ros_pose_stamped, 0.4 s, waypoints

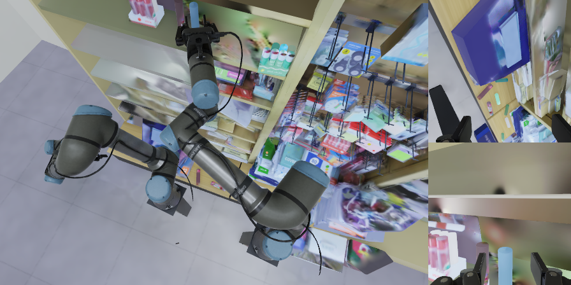R 504 301 1326, 86 51 0, 51 -86 0, 54. L 100 740 586, 48 -42 -77, 81 -12 57, 88. Camera -68 -25 1875, 34 15 -93, 41 -91 0
right_pose: {position: {x: 0.5036, y: 0.3013, z: 1.3258}, orientation: {x: -0.681, y: -0.190, z: -0.681, w: 0.188}}
right_gripper: {position: 0.0537}
left_pose: {position: {x: 0.1002, y: 0.7403, z: 0.5861}, orientation: {x: 0.746, y: 0.574, z: 0.066, w: 0.332}}
left_gripper: {position: 0.0876}

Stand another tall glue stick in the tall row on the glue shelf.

right_pose: {position: {x: 0.4826, y: 0.3437, z: 1.2282}, orientation: {x: -0.718, y: -0.260, z: -0.617, w: 0.193}}
right_gripper: {position: 0.0542}
left_pose: {position: {x: 0.1004, y: 0.7404, z: 0.5861}, orientation: {x: 0.746, y: 0.573, z: 0.066, w: 0.332}}
